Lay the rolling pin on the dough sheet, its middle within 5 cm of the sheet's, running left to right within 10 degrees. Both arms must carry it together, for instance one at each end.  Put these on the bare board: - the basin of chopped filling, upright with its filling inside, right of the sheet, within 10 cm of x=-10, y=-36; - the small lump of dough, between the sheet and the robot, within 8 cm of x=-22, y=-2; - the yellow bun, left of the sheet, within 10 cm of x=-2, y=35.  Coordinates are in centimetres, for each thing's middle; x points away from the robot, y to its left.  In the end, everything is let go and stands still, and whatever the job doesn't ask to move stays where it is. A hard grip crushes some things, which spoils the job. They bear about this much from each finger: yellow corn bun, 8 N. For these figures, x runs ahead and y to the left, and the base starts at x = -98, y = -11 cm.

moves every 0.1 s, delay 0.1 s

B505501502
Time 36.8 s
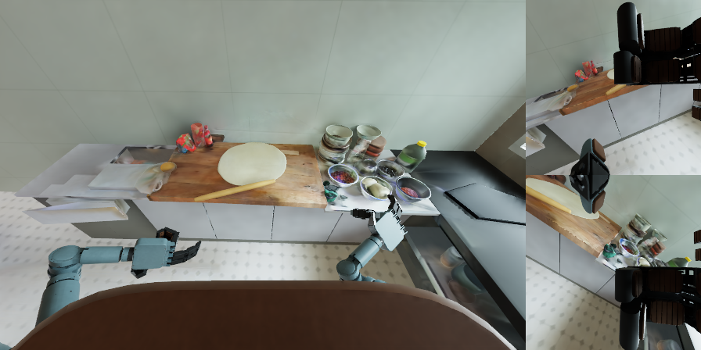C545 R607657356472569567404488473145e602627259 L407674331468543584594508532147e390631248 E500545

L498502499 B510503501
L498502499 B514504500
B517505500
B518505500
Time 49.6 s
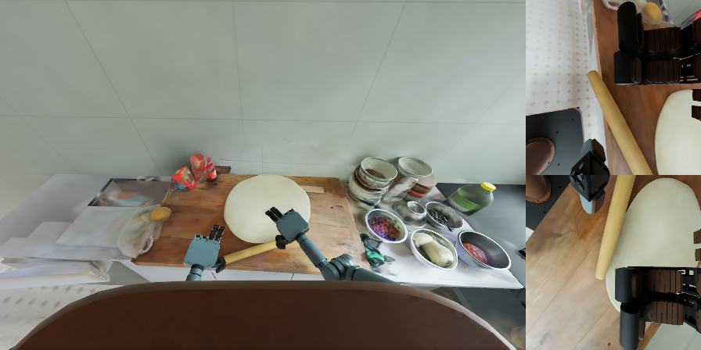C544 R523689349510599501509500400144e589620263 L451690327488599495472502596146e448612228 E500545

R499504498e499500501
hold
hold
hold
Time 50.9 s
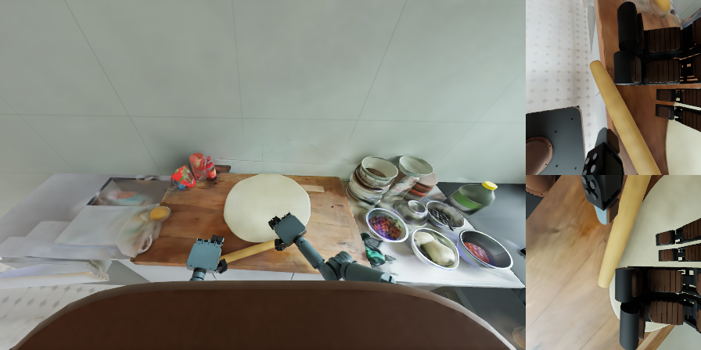C545 R521699346513599499513497401080e580619267 L451699322489599495470502595081e446617228 E500545

R500512501500500500484 L500513500500500500485
R500515500 L500514500
R500511500 L500511500
R500510500 L500510500
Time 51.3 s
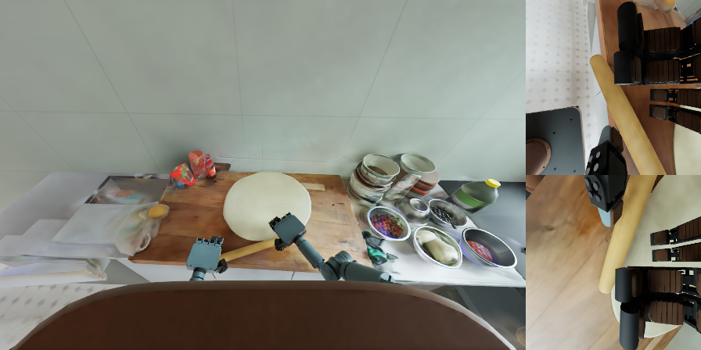C545 R524700346513599499511497401064e580618266 L453700324489599495472502596064e446617230 E500545

R499509501 L500510500
R500508500 L500508500
R500504500 L500504500
R500503500 L500503500
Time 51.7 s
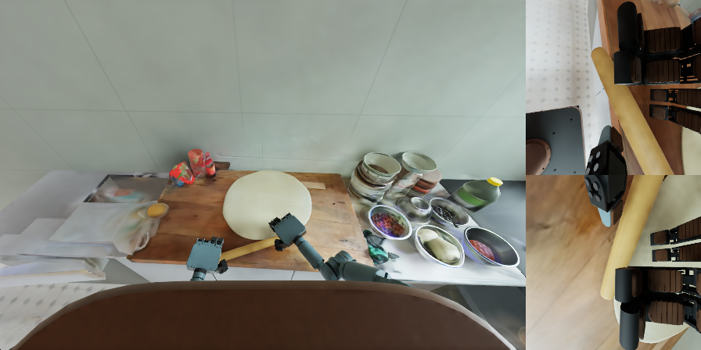C545 R521701346514599499514497401064e577618269 L451701321489599494469502595065e447619227 E500545

R500502500500500500460 L500503500500500500460
R500501500500500500460 L500501500500500500460
R500501500500500500482 L500500499500500500483
R500501500500500500485 L500501500500500500485
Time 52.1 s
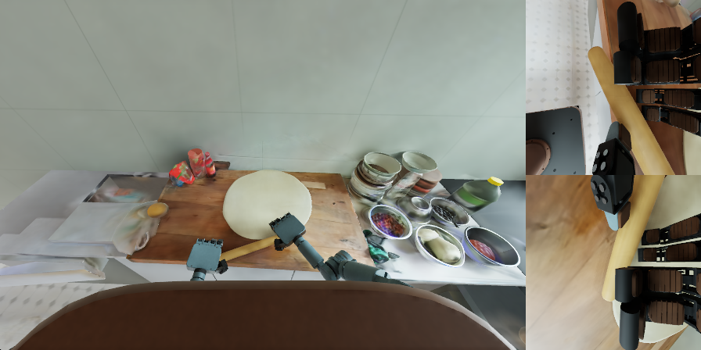C545 R521701346513599500514498401031e577617270 L451701321489599494469502595031e447619227 E500545

R500501500500500500486 L500501500500500500487
R500500500500500500486 L500500500500500500487
R500501500500500500486 L500501500500500500487
R500495500 L500495500
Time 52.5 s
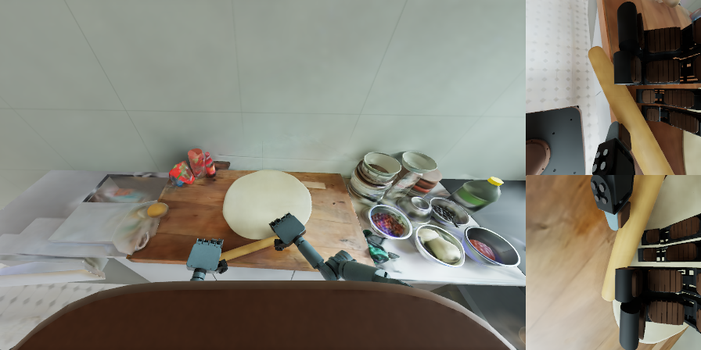C545 R521701346513599500514498401031e578618269 L451701321489599495469502595031e447618227 E500545

R500489500 L500488500
R502487499 L500487499
R502487500 L500487500
R499486500 L500488500
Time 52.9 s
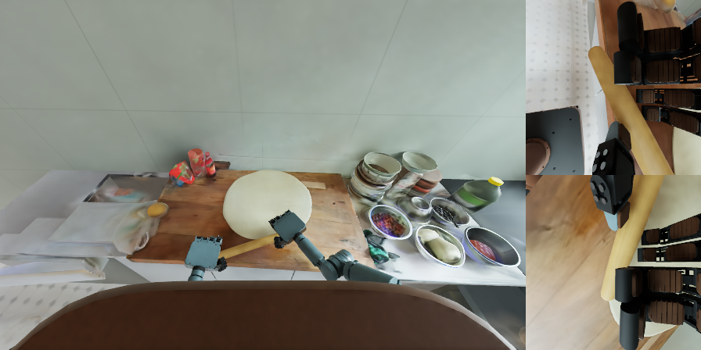C545 R520696346514599500515498401031e587623265 L451696322489599495469501595030e449617224 E500545

R499487500 L500489499
R501493500e508502500 L500494499e497501490
R501499501e504499504 Le495503494
hold
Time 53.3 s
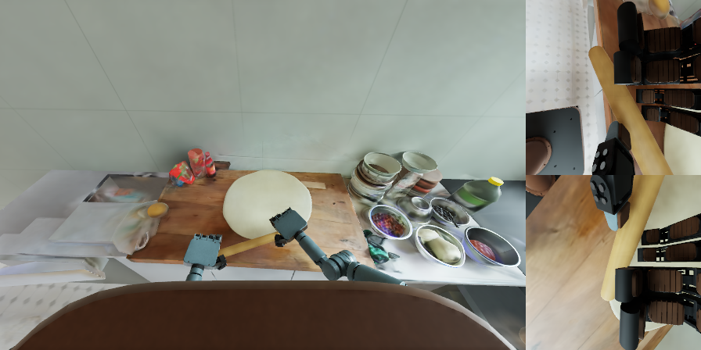C545 R521692346513599499514497401031e592624263 L451692322489599495469501595030e450615221 E500545

hold
hold
hold
B504498500
B507495500
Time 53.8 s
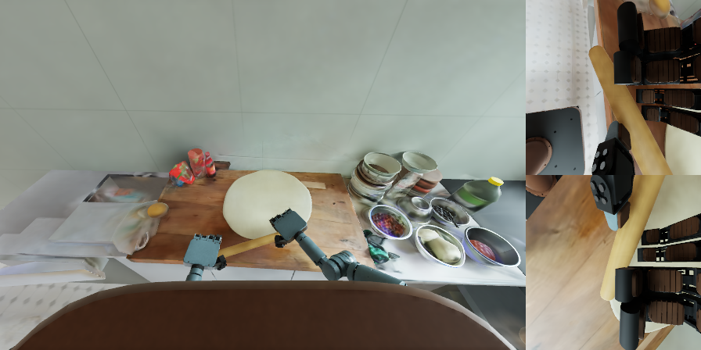C545 R521692345513599499515497401031e592624263 L451692322489599495469501595030e449616221 E500545

B511491500
B513489500
B514488501
B514488500
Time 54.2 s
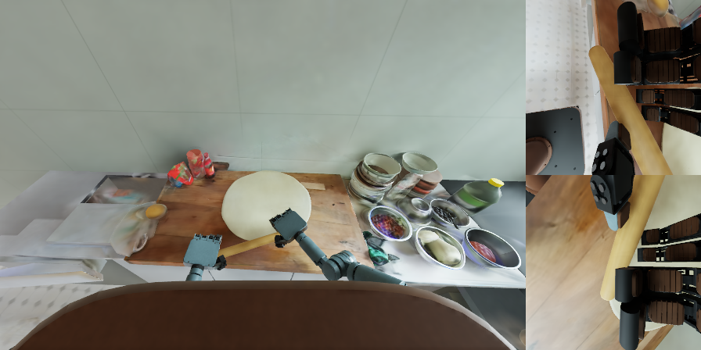C545 R524692347513599499514497401031e594624264 L454692324489599495469501595030e451616223 E500545

B514488500
B514488500
B514488500
B514487500
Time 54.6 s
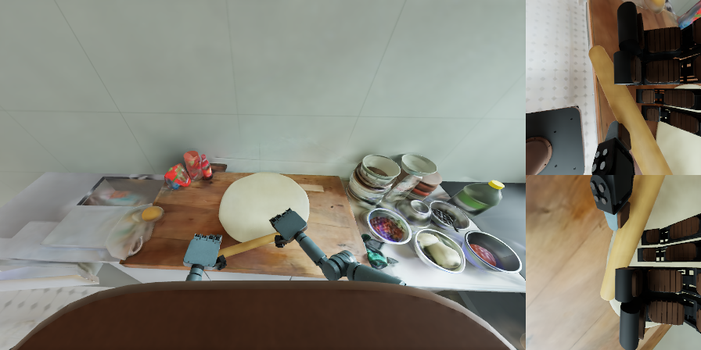C545 R521687347513599499514497401031e591619263 L451687323489599495469501595030e449611222 E500545

B514487500
B514487500
B514488500
B514488500
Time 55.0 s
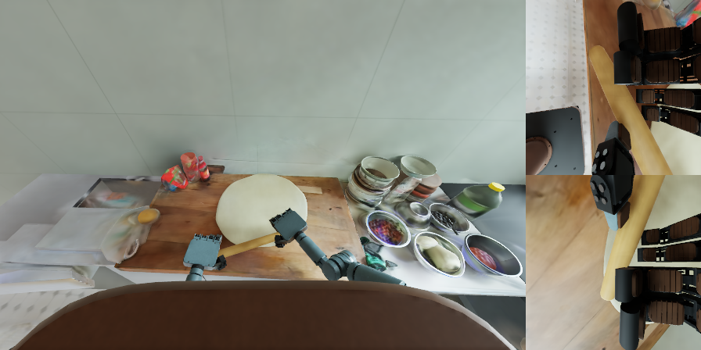C545 R520690346513599499513497401031e590622263 L450690323489599495470501595030e447613222 E500545

B514488500
B514488500
B514488500
B514488500
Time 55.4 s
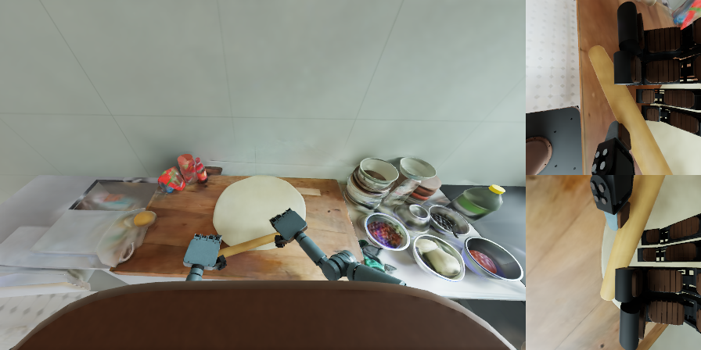C545 R520692349513599499514497401031e591624266 L451692325489599495469501595030e448615224 E500545

B514488500
B514487500
B514487500
B514487500
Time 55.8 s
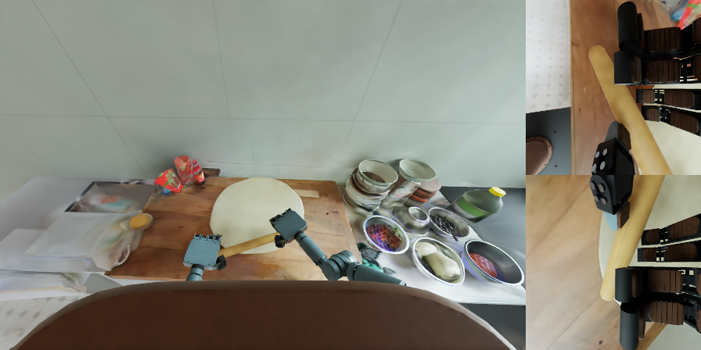C545 R522691346513599499514497401031e592622262 L452691322489599495470501595030e449614221 E500545

B515488500
B515488500
B511491500
B507494500
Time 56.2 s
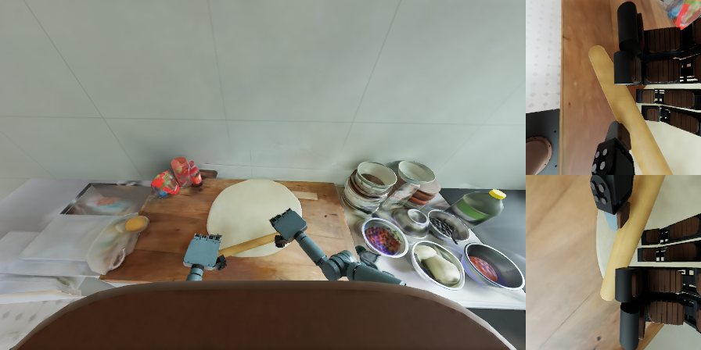C545 R521694345513599499513497401031e591626261 L451694322489599495470501595030e447618221 E500545

hold
hold
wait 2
R500501503500501500490 L499500506
R501500506500502500490 L499500512500502500490
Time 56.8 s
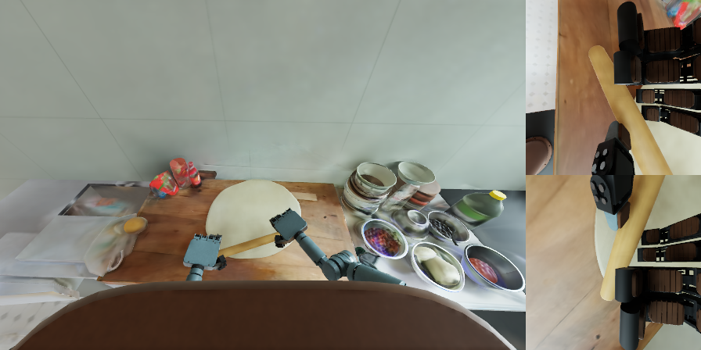C545 R523689347513599499513497401031e593620263 L453689324489599495470502595030e449612223 E500545

R501500507501502500490 L499500514500503500490
R500501505 L499500510
R501500506500502500490 L499500510500502501490
R501500508500503500490 L499501513500503500490
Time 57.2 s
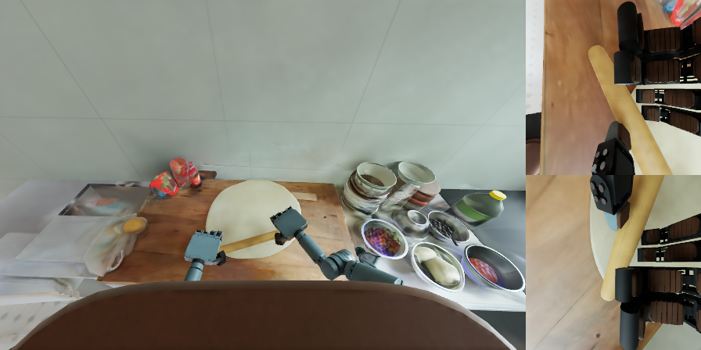C545 R524689350513599499510498400031e590619265 L453689329489599495473502596030e448614226 E500545

R500500508500503500490 L499500515
R501500508500503500490 L499500514500502501490
R500500508500503500490 L499500513500503500490
R500500509500503500490 L498500514500503500490
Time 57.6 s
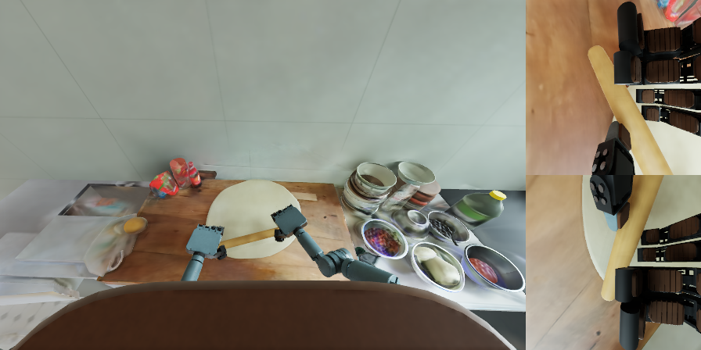C545 R524689353513599499505498400031e587618267 L453689334489599495477502597030e445616230 E500545

R500500508500502500490 L498500515500503501490
R501500508500502500490 L499500514
R501500508500503500490 L499500513501502500490
R501500509500503500490 L499500514501503500490
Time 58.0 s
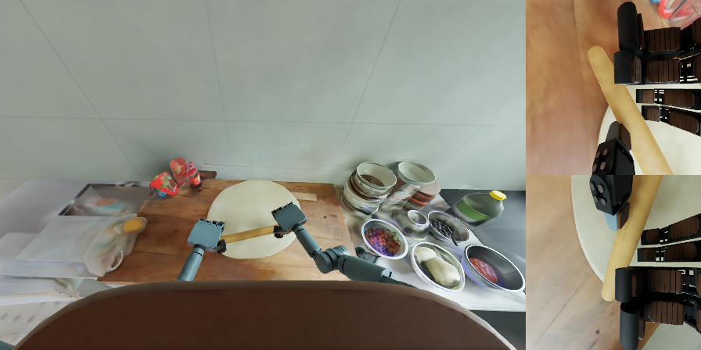C545 R525689357513599498501498400031e582615270 L453689340489599496481502598030e442618234 E500545

R500500509500503500490 L499500514
R500499508 L499500514500502500490
R500500508500502499490 L499500514500503500490
R500501509500503499490e489498506 L499500514500503501490
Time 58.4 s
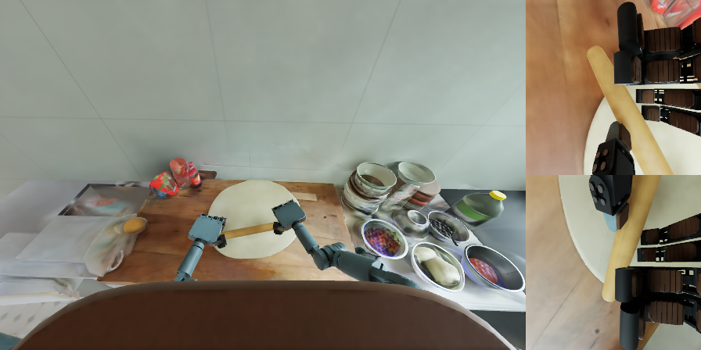C545 R525688361513599497497498400030e576611273 L453689346489599496485502599030e439620239 E500545

R499501508500503500490e492501505 L499501514
R500500508500503500490 L498501514500502500490
R501501508500503501490 L499501514500503500490
R500502509500503500490 L499501514501503501490
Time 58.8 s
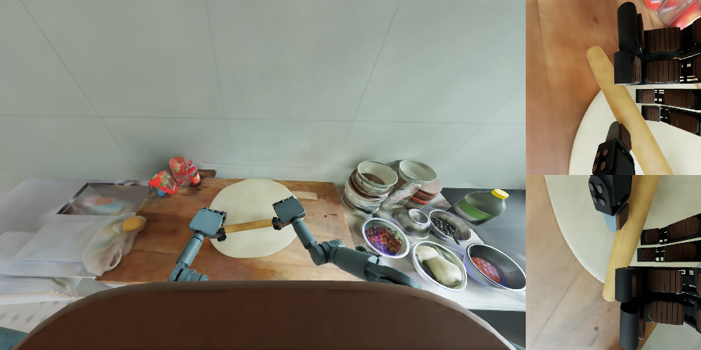C545 R522687365513599497493498400030e571610276 L450688352489599496487502599030e434623244 E500545

R500502509500503500490 L499501514501503501490
R500502508 L499502514
R500502508500502500490 L499501514500502500490
R501502508500503500490 L499501514500503500490
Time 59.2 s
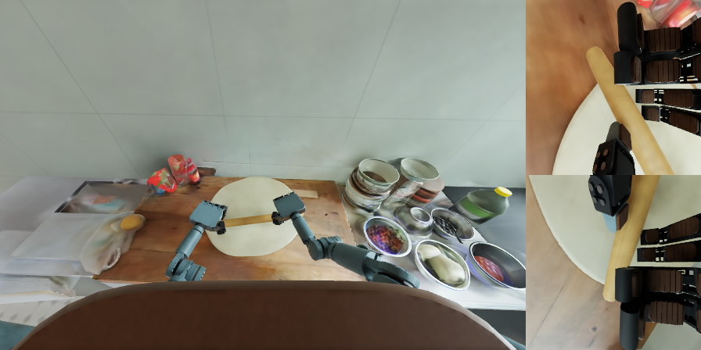C545 R525684369513599496489498401030e571607277 L452684358489599497492502600030e432623248 E500545

R500502508500503500490 L498502514
R500502508500503500490 L499502514500502500490
R500503508500503500490e501510503 L499502514500503500490
R500503508500503500490e502511504 L499502514500503501490
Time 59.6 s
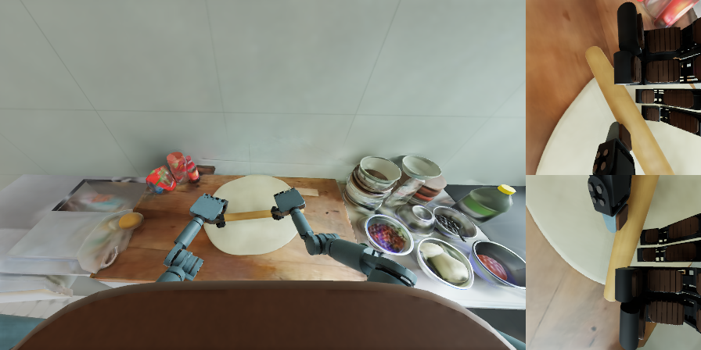C545 R523681371513599496484498401030e568607278 L450681363489599497495502600030e426625251 E500545

R500503508500503501490 L499502514500503501490
R500503508500503501490 L499502514
R499505507 L499502514501502501490
R500506507500502500490 L499502514501503500490
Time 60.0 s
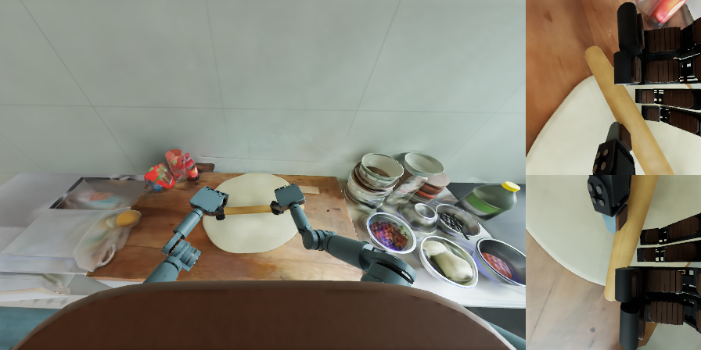C545 R519676376512599495481498402030e564604281 L446676370488599498498502600030e418624257 E500545

R500507506 L499503514
R499506506500502500490 L499503513500502501490
R500507503 L500503514500503501490
R499508500e504514499 L500505514501503500490
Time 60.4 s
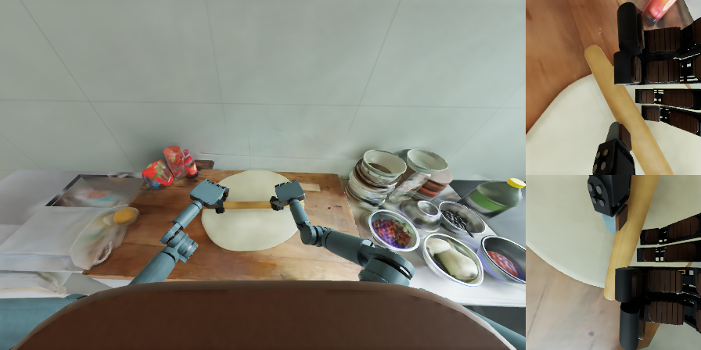C545 R524674378512599495478498402029e567603282 L451672374488599498502502600030e419624262 E500545

R500508500e506514499 L499505514500502500490
R500507501 L499505513500502500490
R500506500 L500508508
R500504500 L499513503
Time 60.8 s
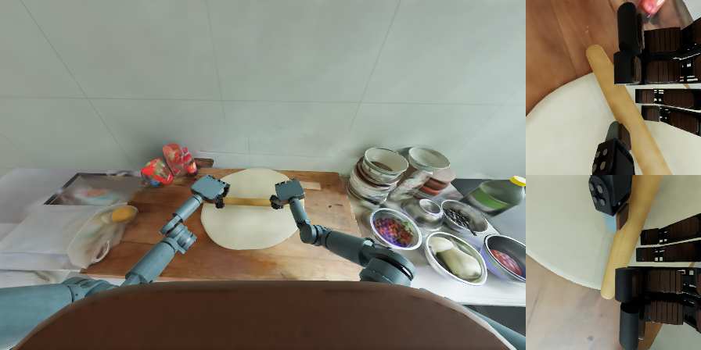C545 R521672378512599495478498403029e566602282 L448670379488599499505502600030e415619268 E500545

L500512500
R500502500 L500508500
R501503500 L500504500
R500502500500500500540 L500502500500500500539
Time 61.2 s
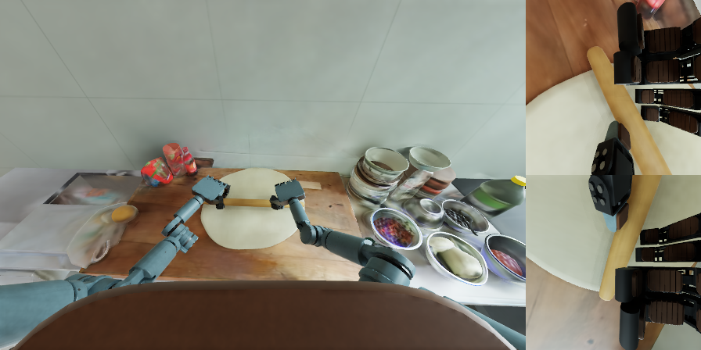C545 R521672378512599496478498402028e566602282 L448673380488599500506501600029e417618270 E500545

R500501500500500500540 L500501500500500501539
R500501499500500500520 L500501500500500501521
hold
Re502497504
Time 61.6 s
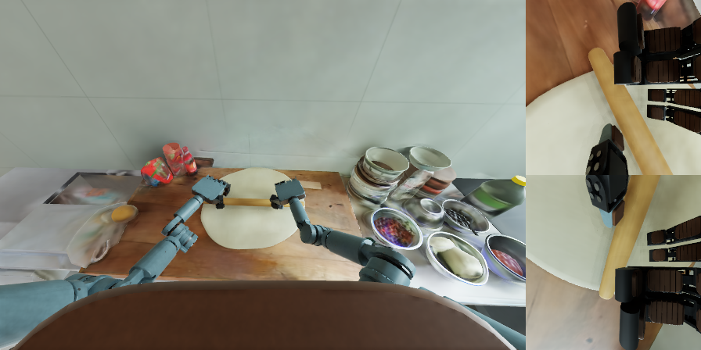C545 R521671379512599496478499403057e566602282 L448672380487599500505501600058e417618271 E500545

Re501496505
Re503498505
R500495501500500500509e512513495 L500495501500500500509
R500489502500500500509e516519490 L500489502500500500509
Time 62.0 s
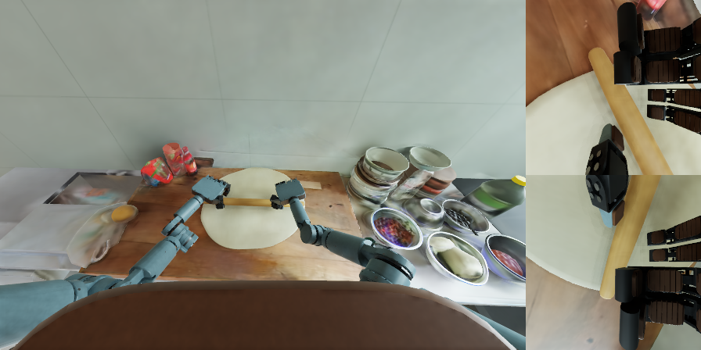C545 R522671379513599496478499403059e566602282 L448672380488599499505501600060e416618270 E500545

R500491501 L499490502500500500505
R498491501500500501505 L499490503500500500518
R498489502500500501505 L499488504500500501518
R497488502 L500487504500500501507
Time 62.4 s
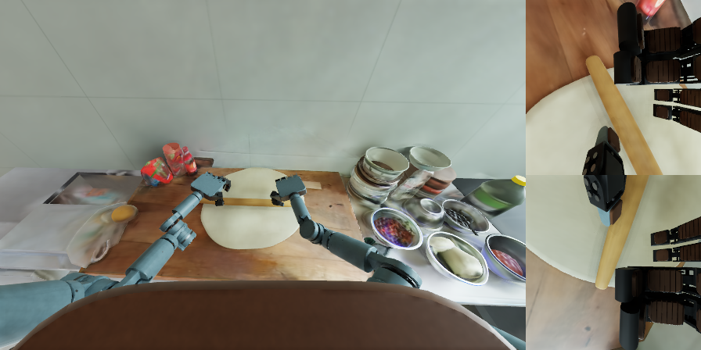C545 R522666380514599496477500403067e571608279 L448668381488599499505502600078e414618270 E500545

R497493500 L500492502
R497493500 L499492502501500500521
R497490501 L499489504500500500521
R496488502 L500488505500501501509
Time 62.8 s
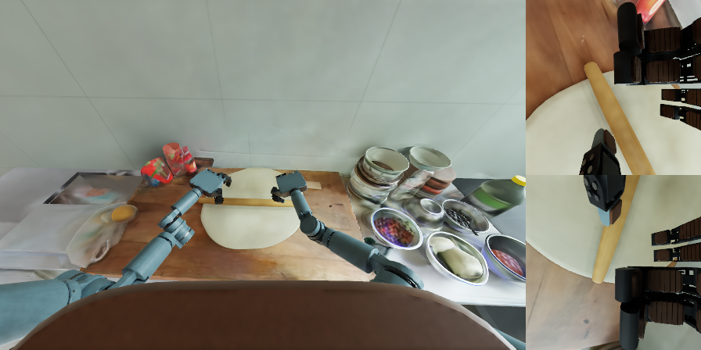C545 R523661381513599496477500403068e572609278 L448663382488599498505502600097e411619270 E500545

R496493500 L500492503
R495493500 L499492503501500500518
R496490502 L499489504500500500518
R496491501 L500490504500500500508
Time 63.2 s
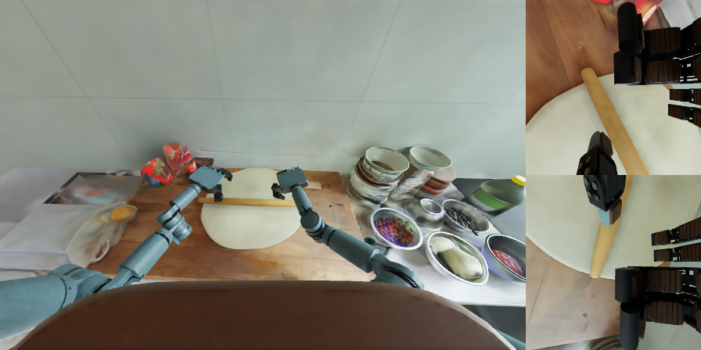C545 R523657383513599496476499403068e572610277 L448659384488599499506502600114e408618271 E500545

R495496499 L499495502
R495500498
R496501498
R496501498
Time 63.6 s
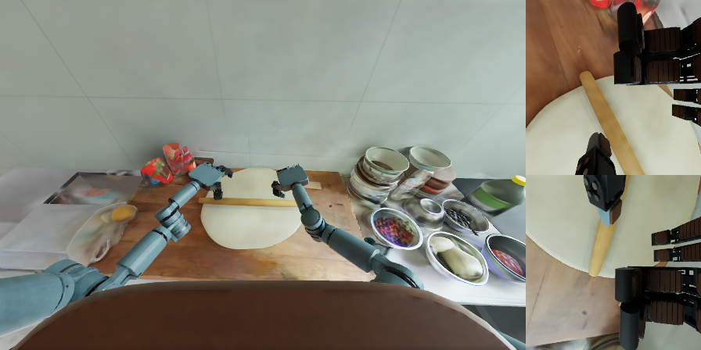C545 R523656383513599496476499403068e572610277 L448657384488599499506502600118e406618272 E500545

R496501498
R495501498
R497501498
hold
hold
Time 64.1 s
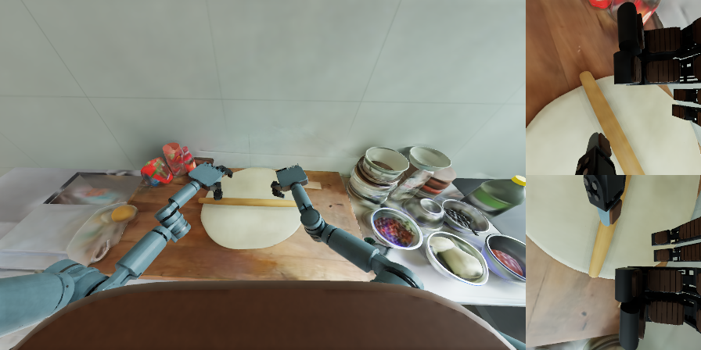C545 R522655383513599496477499403068e572610277 L448657384488599499506502600118e406618272 E500545

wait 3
L493500502500497500500e500501499
L474499505500491498500e499505495
L449498507499483495500e498508489
L423500504498476494500e497511484
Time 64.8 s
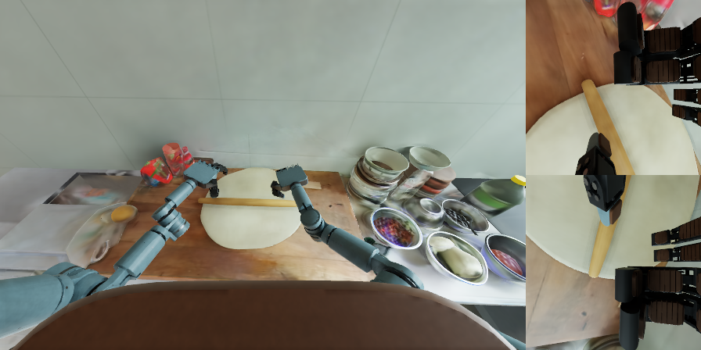C545 R522655383513599496477499403068e572610277 L439655387490600498495501600118e406619271 E500545

L401502496498471495500e495513480
L383505484498468497500e494514477
L376506469497467497500e493513476
L379504456497468498500e492512476
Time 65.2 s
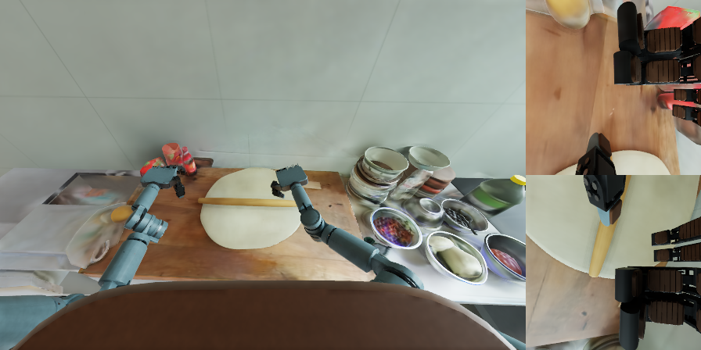C545 R522655383513599496477499403068e572610277 L393656382499600493452506587118e404624262 E500545

L393501448498471499500e492511476
L411499447498476502500e493509479
L434498455498483502500e495506484
L462499472498490501500e496503491
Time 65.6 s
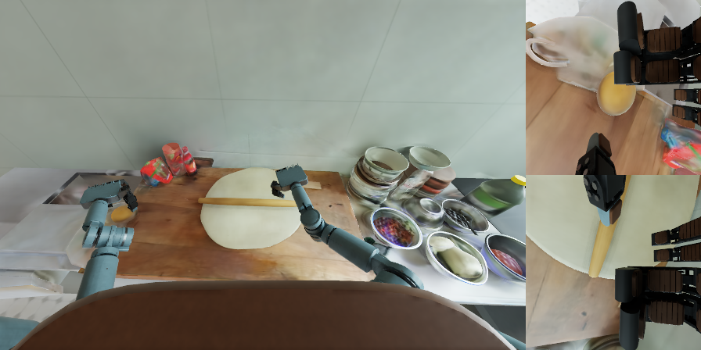C545 R522655383513599496477499403068e572610277 L349656360503599490421509561118e401628253 E500545

L487500491500496500500e498501497
L498500499
hold
hold
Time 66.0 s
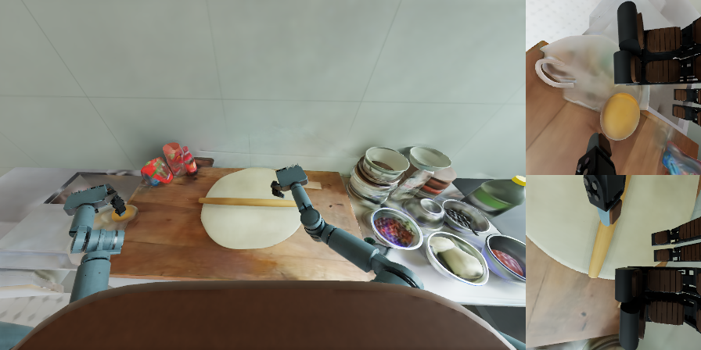C545 R522655383513599496477499403068e572610277 L343655356503599489418509556118e400628252 E500545

hold
L500506499
L500512499
L501515499
L501509500
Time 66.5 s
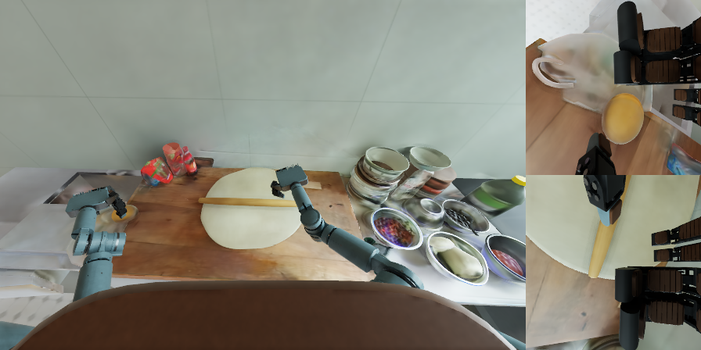C545 R522655383513599496477499403068e572610277 L343659355502599489418508556118e403628252 E500545

L501509500
L501513500
L501515499
L501512499e507499505
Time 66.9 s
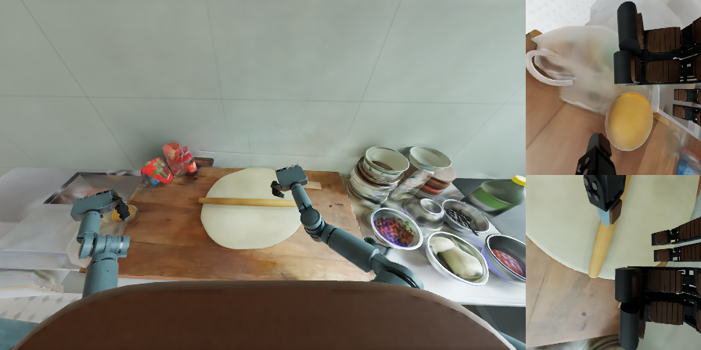C545 R522655383513599496477499403068e572610277 L343664355503599489418509556119e407628255 E500545

L501512500
L500513499
L501508500e503499504
L501505500
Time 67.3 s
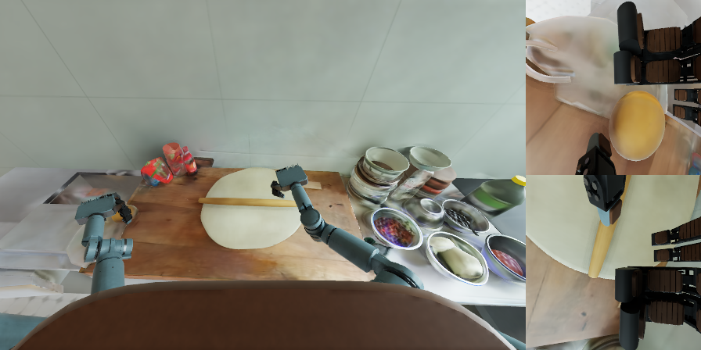C545 R522655383513599496477499403068e572610277 L343669354502599488418509556119e412626258 E500545

L501503501
L500501500500500500495
L500500500500500500495
L500500500500500500493
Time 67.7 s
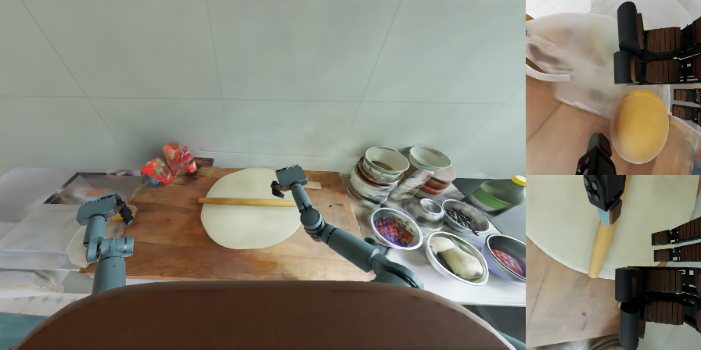C545 R522655383513599496477499403068e572610277 L344670354503599488418509556116e412626258 E500545

L500501500500500500493
L500501500500500500493
L500500500500500500493
L500500500500500500493
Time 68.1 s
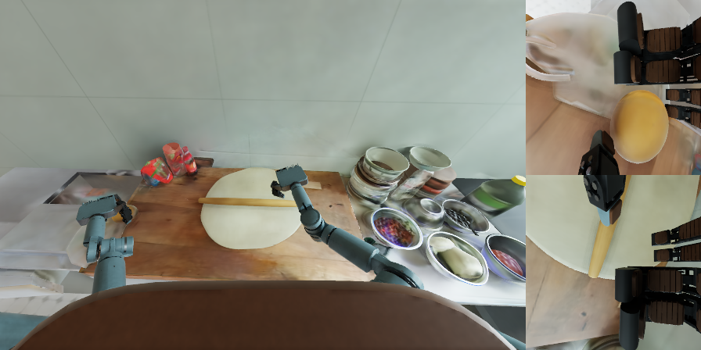C545 R522655383513599496477499403069e572610277 L344670355503599489418509556101e412626258 E500545

L500501500500500500493
L500501500499500500493
L500500500500500500493
L500500500500500500493
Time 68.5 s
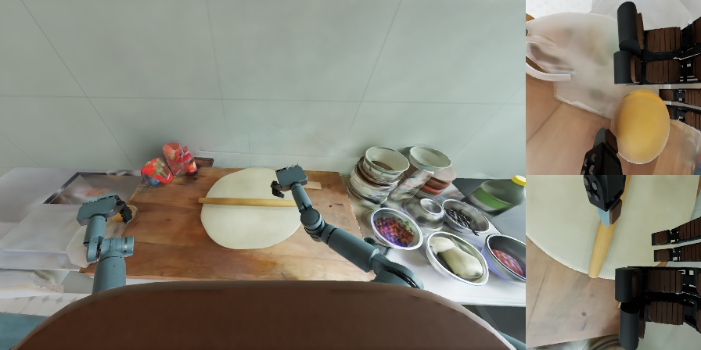C545 R522655383513599496477499403069e572610277 L344670354503599488418509556087e412626258 E500545

L500501500500500499493
L500501500500500500493
L500501500500500500495
hold
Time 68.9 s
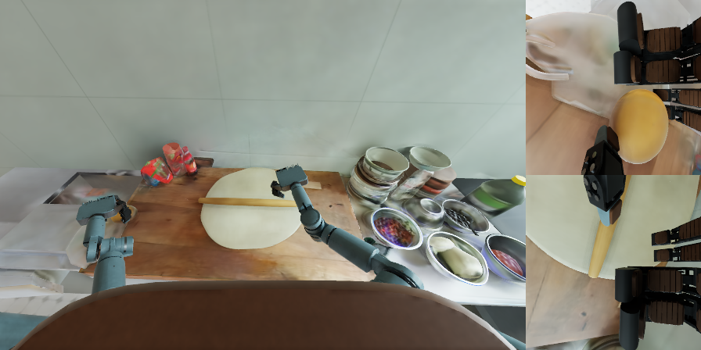C545 R522655383513599496477499403069e572610277 L344670354503599488418509556076e412626258 E500545

hold
hold
hold
L500494500
L500488500
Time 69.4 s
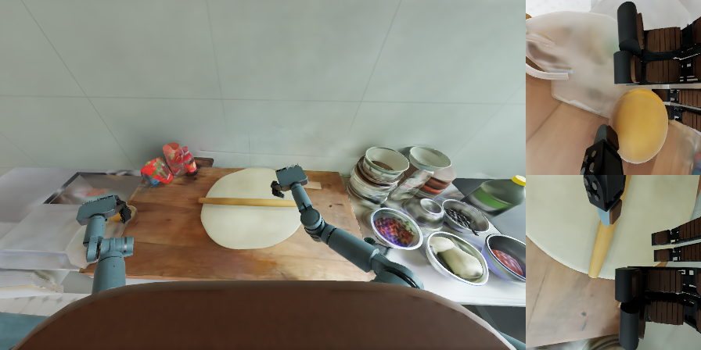C545 R522655383513599496477499403069e572610277 L344669355504599489418509556074e411626258 E500545

L499491500
L499491500
L500488500
L500487500
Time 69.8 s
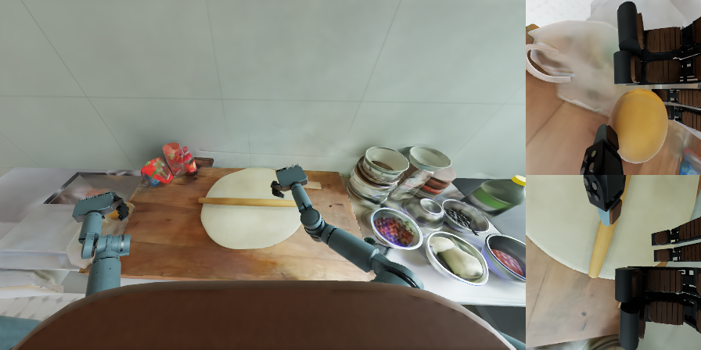C545 R522655383513599496477499403069e572610277 L344664355504599489418509556074e408627255 E500545

L500488500e482504489
L500487500e480503489
L498491499
L500498500
